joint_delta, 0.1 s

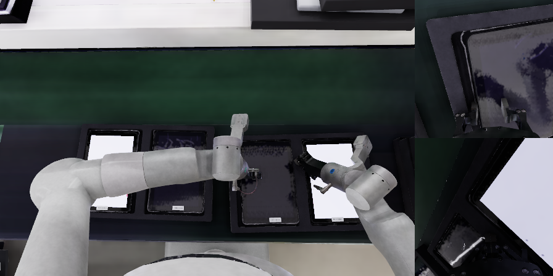R joints -23 45 1 -121 129 18 -58, 337 -243 39, 43 30 -85, -65 -55 -52, 0. L joints -54 14 86 -98 -142 11 74, 293 -85 33, 3 -25 -97, -5 -97 25, 36. Camera 147 1 855, 31 3 -95, 1 -100 -3

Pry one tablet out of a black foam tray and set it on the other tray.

R496499495502505504498500 L500491497492505493496499
